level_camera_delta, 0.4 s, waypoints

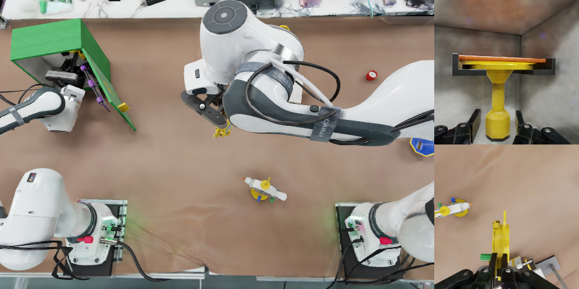R 10 662 319, 2 100 1, -79 1 62, 6. L -597 917 720, 14 -9 99, 99 0 -14, 46. Camera 1051, -2 95 32, 100 2 0

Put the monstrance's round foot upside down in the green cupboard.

R500500500500500500494 L498503483500500500499
